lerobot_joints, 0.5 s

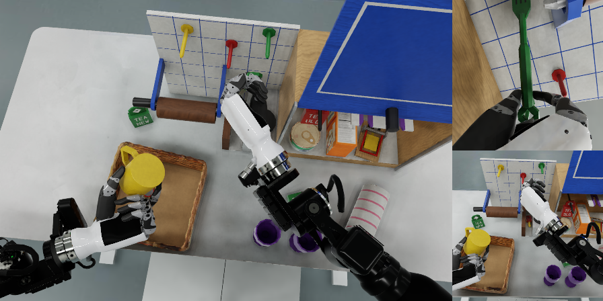R joints 36 -6 36 90 131 13 -8, 510 -9 214, 99 -10 -12, 12 95 27, 11, tips -3 147 195, -4 163 211, -19 118 166, -41 124 160, -62 131 156. L joints -22 66 -7 -111 -91 -31 30, 312 169 149, 91 -25 32, -5 -85 -53, 63, tips 12 106 204, 12 185 213, 27 115 170, 49 119 164, 70 124 158. Camera 176 0 757, 32 3 -95, 13 -99 1
{"right_j1.pos": 36.3, "right_j2.pos": -6.2, "right_j3.pos": 36.5, "right_j4.pos": 89.5, "right_j5.pos": 130.9, "right_j6.pos": 13.1, "right_j7.pos": -8.1, "right_grip.pos": 12, "right_thumb_x.pos": -3.4, "right_thumb_y.pos": 146.9, "right_thumb_z.pos": 195.1, "right_index_x.pos": -3.8, "right_index_y.pos": 162.6, "right_index_z.pos": 211.1, "right_middle_x.pos": -19.5, "right_middle_y.pos": 118.1, "right_middle_z.pos": 166.2, "right_ring_x.pos": -41.2, "right_ring_y.pos": 123.5, "right_ring_z.pos": 160.3, "right_little_x.pos": -62.5, "right_little_y.pos": 131.1, "right_little_z.pos": 156.0, "left_j1.pos": -21.8, "left_j2.pos": 65.8, "left_j3.pos": -6.7, "left_j4.pos": -111.3, "left_j5.pos": -91.2, "left_j6.pos": -30.7, "left_j7.pos": 30.3, "left_grip.pos": 66, "left_thumb_x.pos": 12.5, "left_thumb_y.pos": 105.6, "left_thumb_z.pos": 204.1, "left_index_x.pos": 12.3, "left_index_y.pos": 184.9, "left_index_z.pos": 213.4, "left_middle_x.pos": 26.9, "left_middle_y.pos": 115.3, "left_middle_z.pos": 169.8, "left_ring_x.pos": 48.7, "left_ring_y.pos": 119.5, "left_ring_z.pos": 163.8, "left_little_x.pos": 70.2, "left_little_y.pos": 124.4, "left_little_z.pos": 157.7}

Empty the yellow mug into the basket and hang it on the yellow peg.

{"right_j1.pos": 38.1, "right_j2.pos": -3.0, "right_j3.pos": 41.4, "right_j4.pos": 80.0, "right_j5.pos": 134.9, "right_j6.pos": 4.7, "right_j7.pos": -2.0, "right_grip.pos": 0, "right_thumb_x.pos": -3.3, "right_thumb_y.pos": 151.4, "right_thumb_z.pos": 191.2, "right_index_x.pos": -4.0, "right_index_y.pos": 160.3, "right_index_z.pos": 210.6, "right_middle_x.pos": -19.5, "right_middle_y.pos": 118.0, "right_middle_z.pos": 166.2, "right_ring_x.pos": -41.2, "right_ring_y.pos": 123.5, "right_ring_z.pos": 160.3, "right_little_x.pos": -62.5, "right_little_y.pos": 131.1, "right_little_z.pos": 156.0, "left_j1.pos": -21.8, "left_j2.pos": 65.8, "left_j3.pos": -6.7, "left_j4.pos": -111.3, "left_j5.pos": -91.2, "left_j6.pos": -30.7, "left_j7.pos": 30.3, "left_grip.pos": 20, "left_thumb_x.pos": 12.5, "left_thumb_y.pos": 105.6, "left_thumb_z.pos": 204.1, "left_index_x.pos": 12.3, "left_index_y.pos": 184.5, "left_index_z.pos": 213.5, "left_middle_x.pos": 26.9, "left_middle_y.pos": 115.3, "left_middle_z.pos": 169.8, "left_ring_x.pos": 48.7, "left_ring_y.pos": 119.5, "left_ring_z.pos": 163.8, "left_little_x.pos": 70.2, "left_little_y.pos": 124.4, "left_little_z.pos": 157.7}
